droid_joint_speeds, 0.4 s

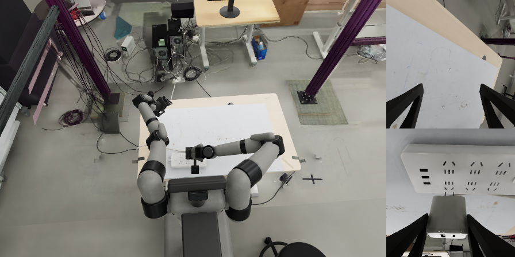R joints -65 41 -96 -124 -62 7 -67, 329 -8 111, 38 -1 -92, 5 100 1, 47. L joints -53 -17 60 -46 -16 79 -19, 625 146 169, 43 -54 -72, 30 -67 68, 73. Camera -198 16 1300, 50 -2 -86, -5 -100 -1

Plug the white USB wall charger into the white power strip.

[0.07, -0.06, -0.05, 0.10, -0.08, 0.04, 0.03, 0.98, 0.00, 0.00, -0.02, -0.01, 0.07, 0.01, 0.05, 0.18]
